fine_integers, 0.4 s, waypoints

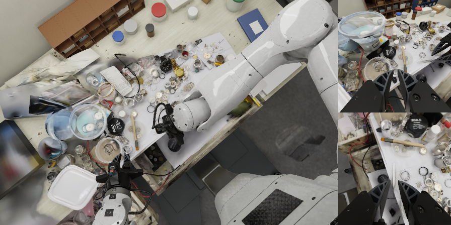R 300 24 50, 12 32 -94, 94 -35 0, 21. L 324 215 104, 55 -32 -77, -50 -86 0, 20. Camera 262 51 895, 9 -8 -99, -64 -77 0
29960,2352,5048,-23924,-16628,-4240,2050,32373,21453,10429,27005,-7313,9758,1996

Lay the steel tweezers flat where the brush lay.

30569,4366,3391,-23899,-16602,-4240,2077,32391,21413,10549,26972,-7311,9747,2025
